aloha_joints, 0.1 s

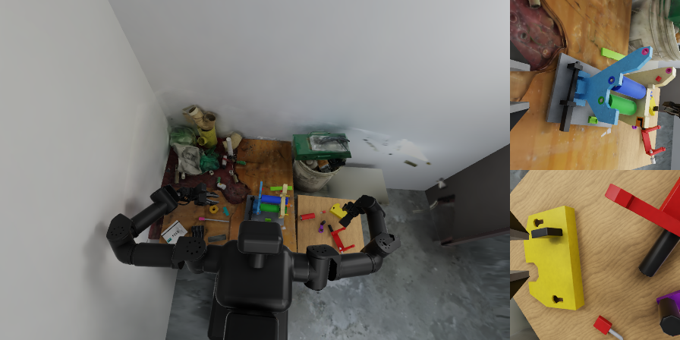R joints -39 -70 54 -64 56 -47 34, 400 -555 61, 21 -7 -98, 60 80 7, 30. L joints -77 93 -101 -118 47 1 -44, 339 251 221, 15 -76 -63, -98 -20 0, 30. Camera -85 14 1424, 47 2 -88, 9 -100 2
[-1.336, 1.619, -1.767, -2.055, 0.817, 0.022, -0.766, 0.28, -0.685, -1.219, 0.937, -1.110, 0.978, -0.817, 0.599, 0.28]

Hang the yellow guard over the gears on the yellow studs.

[-1.336, 1.619, -1.767, -2.055, 0.817, 0.022, -0.766, 0.28, -0.666, -1.239, 0.944, -1.138, 1.021, -0.783, 0.574, 0.28]
